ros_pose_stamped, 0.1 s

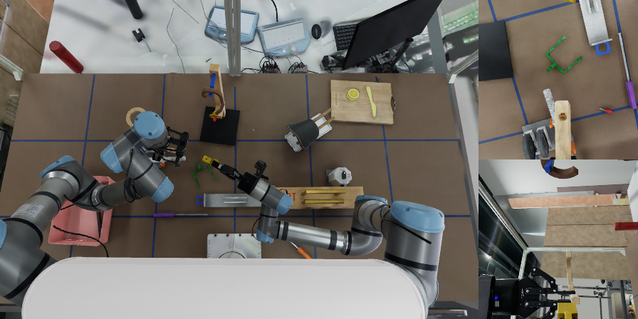R 383 62 403, 50 86 14, 7 12 -99, 7. L 443 256 417, 6 12 -99, -97 25 -3, 14. Camera 146 -32 1460, 23 0 -97, -1 -100 0
right_pose: {position: {x: 0.3826, y: 0.0624, z: 0.4034}, orientation: {x: -0.634, y: 0.171, z: -0.196, w: 0.728}}
right_gripper: {position: 0.0067}
left_pose: {position: {x: 0.4435, y: 0.2558, z: 0.4173}, orientation: {x: -0.613, y: 0.787, z: 0.030, w: 0.061}}
left_gripper: {position: 0.0142}

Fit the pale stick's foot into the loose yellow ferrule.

right_pose: {position: {x: 0.3826, y: 0.0624, z: 0.4033}, orientation: {x: -0.634, y: 0.171, z: -0.196, w: 0.728}}
right_gripper: {position: 0.0000}
left_pose: {position: {x: 0.4419, y: 0.1851, z: 0.4329}, orientation: {x: -0.529, y: 0.846, z: 0.031, w: 0.063}}
left_gripper: {position: 0.0000}
